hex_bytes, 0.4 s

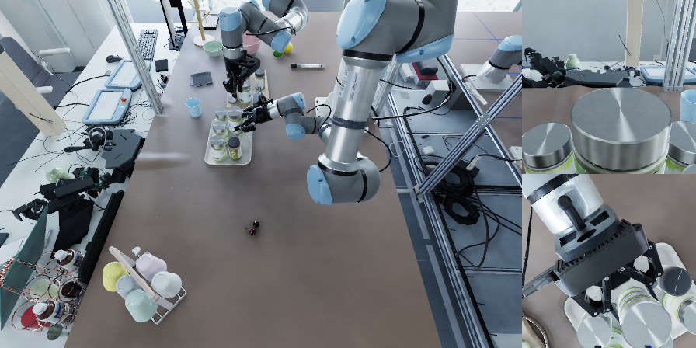R -109 732 932, 0 100 0, -55 0 -83, 40. L -126 881 903, -91 42 2, 2 0 100, 66. Camera 1018, -1 82 57, 100 1 0

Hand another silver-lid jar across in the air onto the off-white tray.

7FB75979280C813A5C984760802849800800800B37
